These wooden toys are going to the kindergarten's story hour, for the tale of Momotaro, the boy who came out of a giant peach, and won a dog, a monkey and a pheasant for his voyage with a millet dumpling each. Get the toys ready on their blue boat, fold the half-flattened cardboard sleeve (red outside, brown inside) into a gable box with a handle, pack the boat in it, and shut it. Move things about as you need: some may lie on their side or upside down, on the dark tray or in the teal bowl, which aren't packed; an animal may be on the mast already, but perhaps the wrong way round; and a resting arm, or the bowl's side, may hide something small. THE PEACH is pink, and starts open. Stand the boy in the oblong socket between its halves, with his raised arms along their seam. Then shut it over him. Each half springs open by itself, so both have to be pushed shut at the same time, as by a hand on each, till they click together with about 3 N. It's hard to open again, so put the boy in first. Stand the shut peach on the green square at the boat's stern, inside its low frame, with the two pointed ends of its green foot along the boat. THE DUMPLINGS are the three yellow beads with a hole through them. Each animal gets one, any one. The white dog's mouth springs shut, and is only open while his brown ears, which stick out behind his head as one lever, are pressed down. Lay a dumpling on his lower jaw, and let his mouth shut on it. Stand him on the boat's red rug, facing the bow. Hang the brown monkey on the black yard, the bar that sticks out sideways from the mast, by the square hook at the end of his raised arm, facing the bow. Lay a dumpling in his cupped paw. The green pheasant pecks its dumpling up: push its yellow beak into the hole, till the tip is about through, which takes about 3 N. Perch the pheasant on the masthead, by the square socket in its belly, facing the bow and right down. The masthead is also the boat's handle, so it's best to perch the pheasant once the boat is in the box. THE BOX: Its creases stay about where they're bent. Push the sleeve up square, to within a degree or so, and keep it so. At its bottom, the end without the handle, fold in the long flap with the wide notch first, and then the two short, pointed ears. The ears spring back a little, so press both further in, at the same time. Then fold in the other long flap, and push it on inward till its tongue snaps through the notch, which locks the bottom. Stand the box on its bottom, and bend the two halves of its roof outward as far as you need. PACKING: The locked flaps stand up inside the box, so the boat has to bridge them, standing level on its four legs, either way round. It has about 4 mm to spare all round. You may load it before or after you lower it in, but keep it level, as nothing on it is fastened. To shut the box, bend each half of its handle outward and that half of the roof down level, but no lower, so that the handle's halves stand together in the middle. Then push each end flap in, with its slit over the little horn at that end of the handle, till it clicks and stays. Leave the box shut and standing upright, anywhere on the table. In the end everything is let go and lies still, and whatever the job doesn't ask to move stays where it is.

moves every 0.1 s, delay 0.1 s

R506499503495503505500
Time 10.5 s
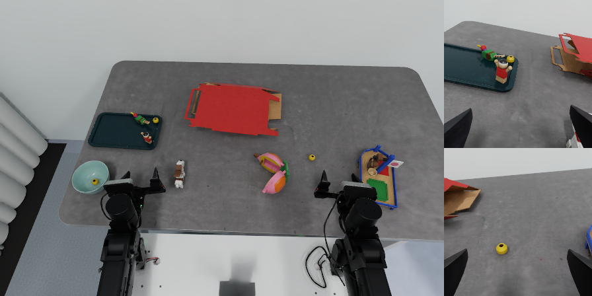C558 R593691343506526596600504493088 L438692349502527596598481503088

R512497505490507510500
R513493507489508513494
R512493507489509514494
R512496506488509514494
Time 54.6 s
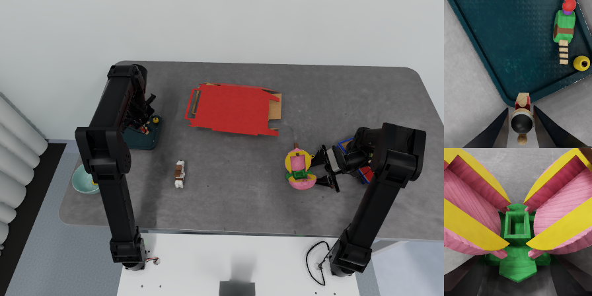C558 R578718358415553494491496599054 L431691392488599506550500586020

R495494499498501504490
R495494499498501504490
R496494499498502504490
R496494499498502503490
R495494499498501503490
R482489498499501504490
R469485496499501504490
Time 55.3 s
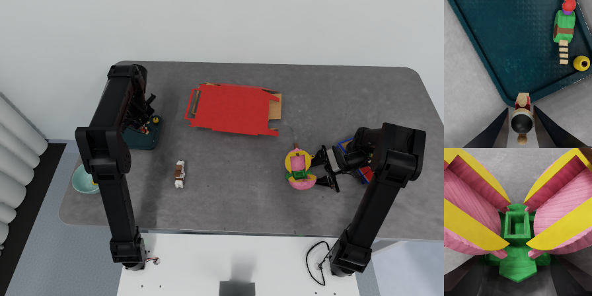C558 R577718358415553494490496599054 L431691392488599507551500586020

R460482497499504504490
R460479501498509506490
R464480505499517508490
R467482507499522509490
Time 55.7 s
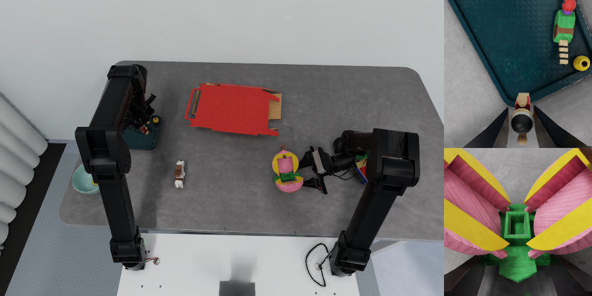C558 R564715355417556498496496600054 L431691392488599507551500586020

R472485509500524509490
R474484510501523510490
R475484509501522509490
R476485509501521508490
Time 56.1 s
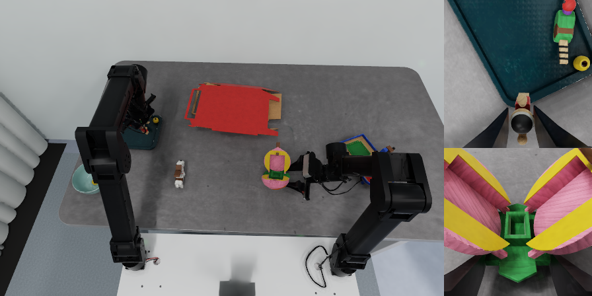C558 R556715355420555523526497597054 L431691392488599506551500586020

R477486509502521507490
R477485509503521506490
R477484509504521506490
R478484509505521506490
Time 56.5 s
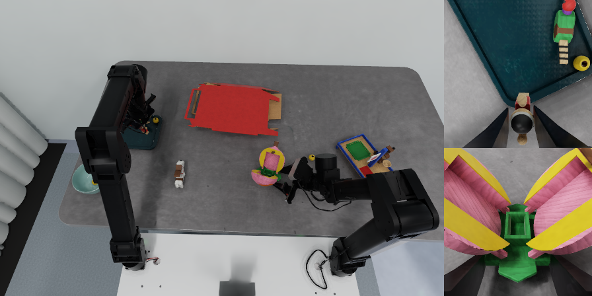C558 R549716354429555544552498586054 L431691392488599507551500586020

R479484510505521505490
R479483510505521505490
R478483510506521505490
R478483510506522506490
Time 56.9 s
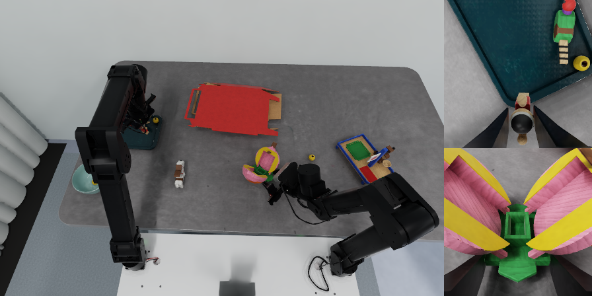C558 R542716354444556561572496570054 L431691392488599507551500586020

R479483510506522506490
R480483509505523506490
R480484509505523506490
R481487508505524506490
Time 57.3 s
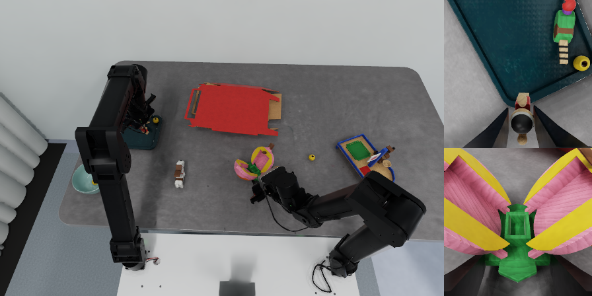C558 R534715354462555575587494549054 L431691392488599506551500586020

R482490506504524505490
R483490505504524505490
R484490505503524505490
R487492504503523504490
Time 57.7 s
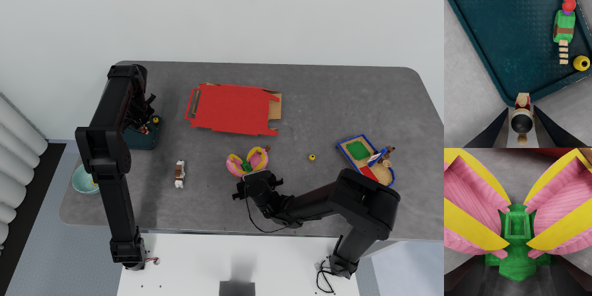C558 R526715354482553583597494525054 L431691392488599506551500586020

R493493504503518504490
R498497503503513503490
R499498504504510503490
R497498504504508502490
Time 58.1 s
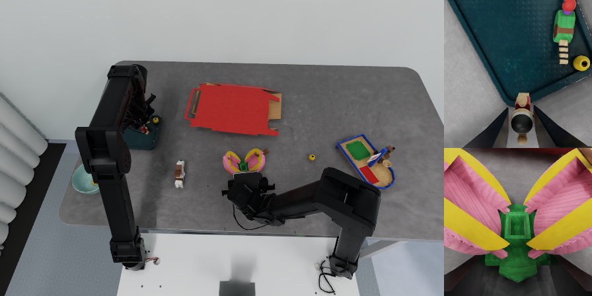C558 R523716354495553584599494510054 L431691392488599506551500586020

R497496504504507502490
R499497504504505503490
R501499503504504502490
R500500503504503502490
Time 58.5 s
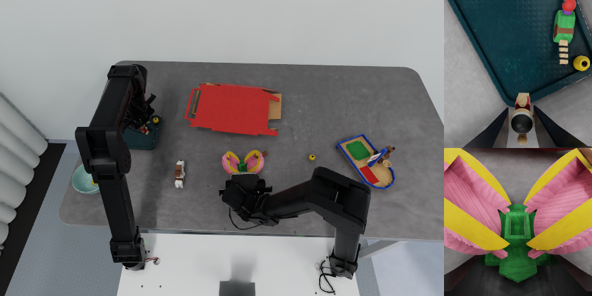C558 R521718354498552586600495506054 L431691392488599506551500586020

R501500503503502501490
R501499502
R501498501501501500525
R501498501501501500525
